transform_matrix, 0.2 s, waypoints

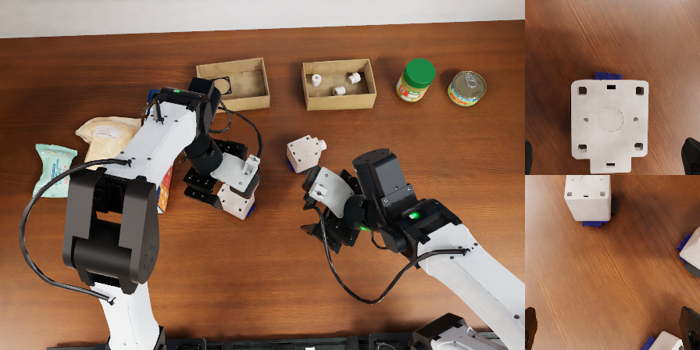R 250 -63 127, 30 55 -77, 87 -49 -1, 85. L 314 103 84, -23 -31 -92, -87 49 6, 87. Camera 19 37 900, 36 0 -93, -3 -100 -1
right matrix: 0.390 0.869 0.303 0.250 0.670 -0.494 0.555 -0.063 0.632 -0.014 -0.775 0.127; gripper: 0.085
left matrix: -0.434 -0.871 -0.231 0.314 -0.817 0.489 -0.307 0.103 0.380 0.055 -0.923 0.084; gripper: 0.087

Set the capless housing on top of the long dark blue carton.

right matrix: 0.391 0.869 0.303 0.250 0.670 -0.494 0.555 -0.063 0.632 -0.014 -0.775 0.127; gripper: 0.086
left matrix: -0.456 -0.864 -0.213 0.309 -0.803 0.503 -0.320 0.105 0.384 0.025 -0.923 0.089; gripper: 0.088
